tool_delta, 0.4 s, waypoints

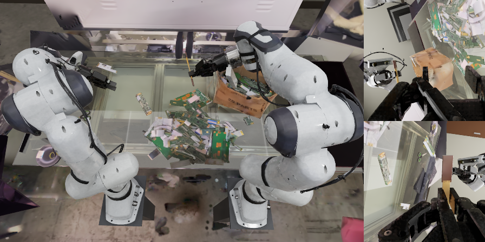R 49 777 636, -90 43 -11, -40 -89 -23, 11. L -314 836 609, 90 37 -21, -31 91 29, 56. Camera 1129, 0 89 46, 100 0 0

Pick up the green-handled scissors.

R488437386538520482489 L558593415462527525501
